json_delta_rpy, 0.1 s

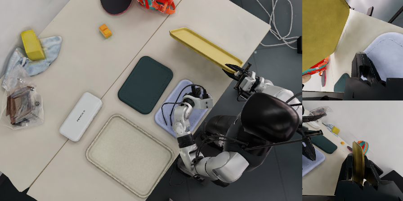R 177 -189 168, 98 15 13, 4 -77 64, 16. L 219 -96 49, -2 -85 -53, -57 45 -69, 0. Camera 193 290 1217, 14 -19 -97, -82 -57 0

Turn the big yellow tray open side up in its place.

{"right": {"position": {"x": -0.3, "y": -0.6, "z": -9.9}, "rotation": {"roll": -4.1, "pitch": 0.6, "yaw": 0.3}, "grip": 0.00}, "left": {"position": {"x": 0.3, "y": 0.3, "z": -0.3}}}
